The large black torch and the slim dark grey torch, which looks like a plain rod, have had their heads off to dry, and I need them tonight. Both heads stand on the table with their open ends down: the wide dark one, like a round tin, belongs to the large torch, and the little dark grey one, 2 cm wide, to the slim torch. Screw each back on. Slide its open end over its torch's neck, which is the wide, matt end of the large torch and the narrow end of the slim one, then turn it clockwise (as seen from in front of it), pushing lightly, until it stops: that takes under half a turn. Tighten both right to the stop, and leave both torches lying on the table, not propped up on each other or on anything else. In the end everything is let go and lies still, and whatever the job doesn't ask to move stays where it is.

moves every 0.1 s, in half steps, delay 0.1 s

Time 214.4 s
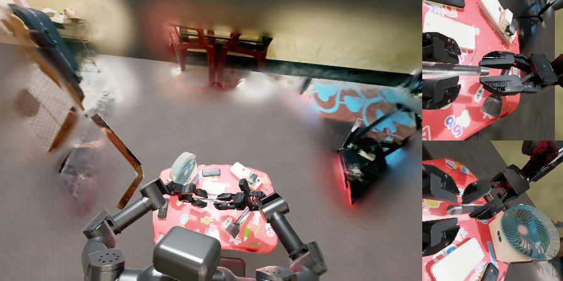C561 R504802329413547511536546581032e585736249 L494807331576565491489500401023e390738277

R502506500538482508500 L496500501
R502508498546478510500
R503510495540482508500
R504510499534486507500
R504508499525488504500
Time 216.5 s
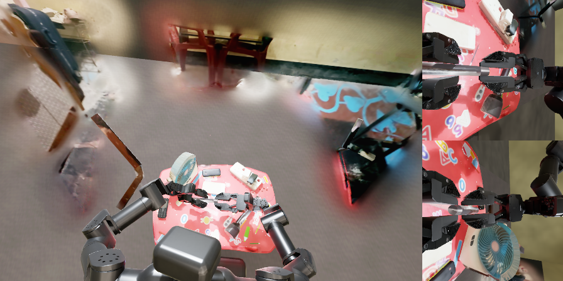C561 R504802329406529516517501599019e578742246 L494807331576565491489500401023e390738277

R498500500500500500483
R498500500500500500483
hold
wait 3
R500500498500500500514
R500500498500500500509
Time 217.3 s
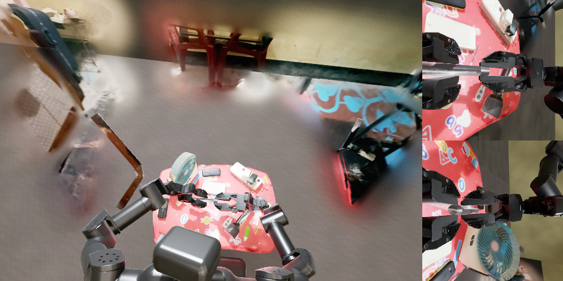C561 R504802329405528516517501599019e578743246 L494807331576565492489500401023e390738277

R500500500500500500506
hold
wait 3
R504496499
R506494499
R506496499500500500474
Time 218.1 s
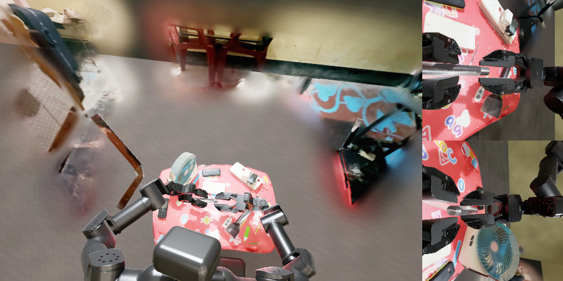C561 R504801329405528516516501599026e578743246 L494807331576565492489500401023e390738277

R504500499500500500474
R504500499498500500483
R502500500498500500483
R502500500500500500483
hold
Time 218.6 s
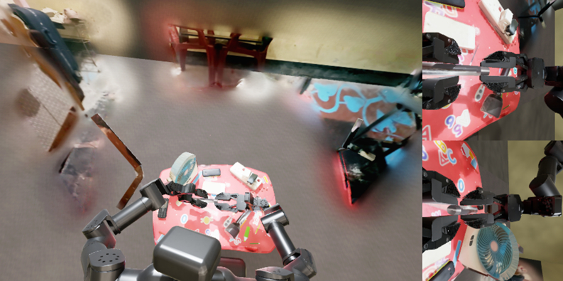C561 R505801329405528516516501599019e579742246 L494807330576564491488500401023e390738277

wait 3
R502500500482506503490
R498502500466510506490
R496502499460512505490
R494502499460512505490
R490502500463510506490
R490502500464510506490
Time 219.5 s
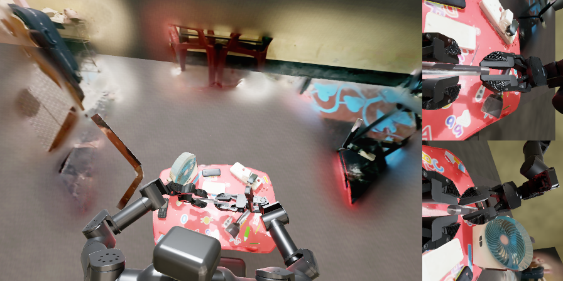C561 R504801329405528516525532591019e581741245 L494807331576565492489500401023e390738277

R492500499468508505490
R494498499470508505490 L504498499
R494498499470508505490 L504498499
R500500500500500500490 L504498501
R500500500500500500490
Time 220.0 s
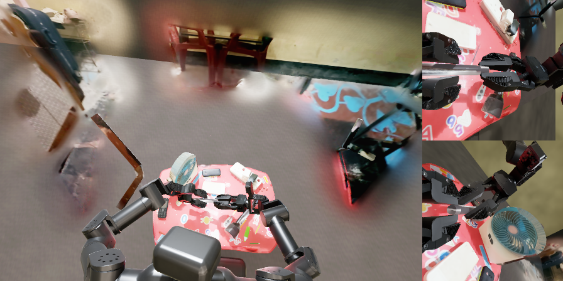C561 R504801330406529516530554578019e581740246 L493807331576565492489500401023e390738277

R498502498492502501490
R496502499
R496502499
R496502499
R498500498500500500520
R498500498500500500520
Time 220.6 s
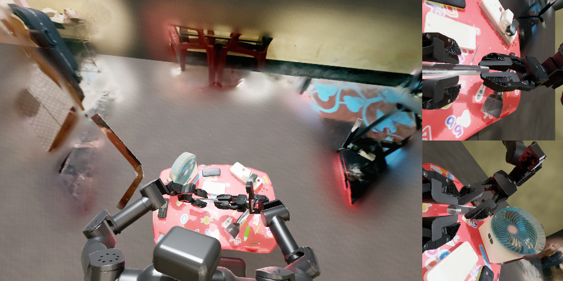C561 R504801330406529516530555578020e581740246 L494807331576565492489500401023e390738277

R521494494498500500517 L498502498
R545488490498500500508 L495506497499500504490
R552486493 L490526489499502520490
R538486496 L485544480503504532490
R530486495 L490550475504506534490
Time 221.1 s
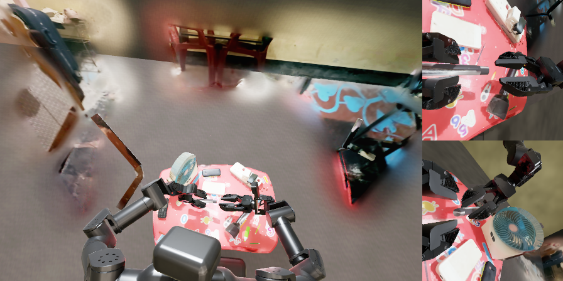C561 R512800328406529516530556577037e585738245 L492811330569571492488499401023e391738278

R528488497 L488556478502506534490
R526490498 L493552483502504524490
R522490498 L496550488501502516490
R520492497 L491548493500500510490
R516492497 L495540497
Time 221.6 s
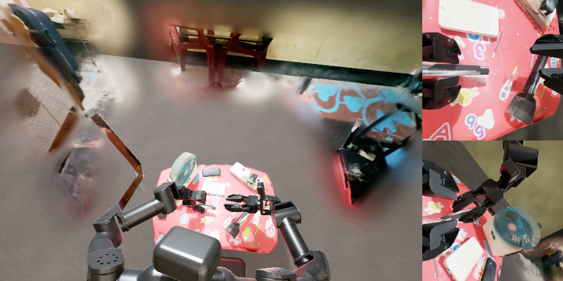C561 R518797327406529516530556577037e588736243 L491824326552585491485498401023e397739281

R512494498 L493530497
R510494500 L495524493
R508494501 L497514496
R506496501 L497508496
L495506497
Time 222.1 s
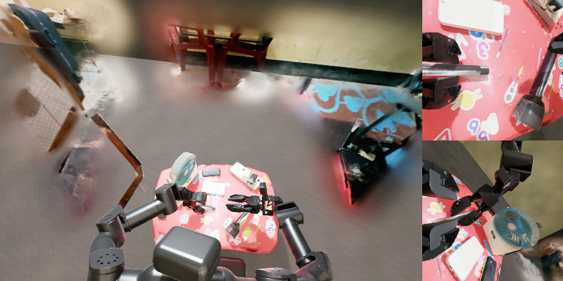C561 R520797327406529516530556577037e588735243 L490828326552585491486499401023e399740281

L495506497
L495506497
L495504497
L498502498
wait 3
L498500498500500500520
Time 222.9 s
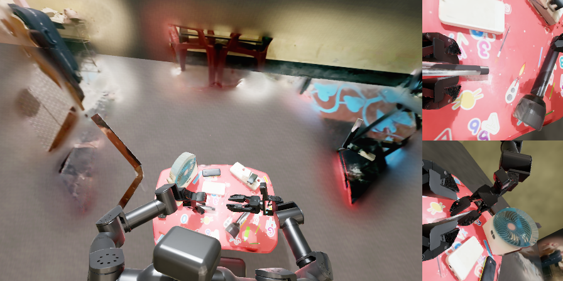C561 R520796327406529516530556577037e589735243 L490829326551585491486498401023e398740281

L498500498500500500520
L486476502500500500518
L472450505500500500509
L462432513
L458424517
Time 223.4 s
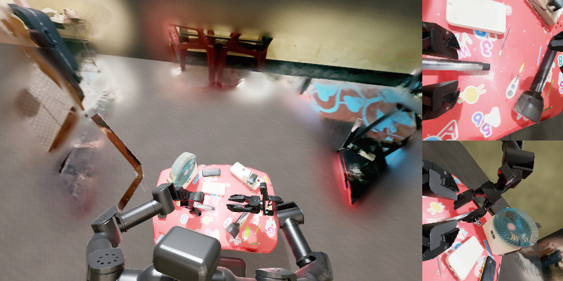C561 R520796327406529516530556577037e589735243 L486823325551586490485497401041e394738280

L468438515
L476454512
L489476506
L497490507
L503496504
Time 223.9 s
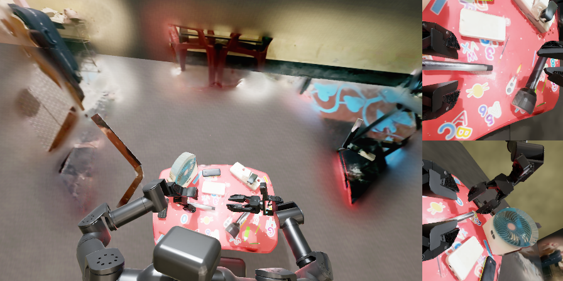C561 R520796327406529516530556577037e589735243 L479812327551586491486498401042e386733280

L503496504
L501496504
L501496504
L500496502
hold
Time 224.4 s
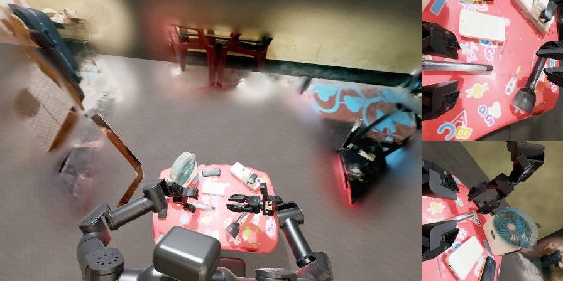C561 R520796327406529516530556577037e589735243 L480812327551585491486498401042e386733281

hold
hold
hold
hold
hold
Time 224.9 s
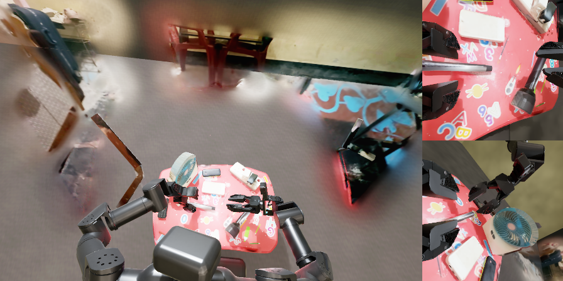C561 R520796327406529516530556577037e589735243 L480812328551585491486498401042e386733281

hold
hold
hold
hold
hold
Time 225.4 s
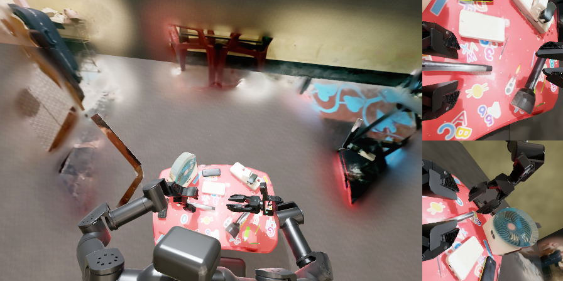C561 R520796327406529516530556577037e589735243 L480812328551585491486498401042e386733281

done
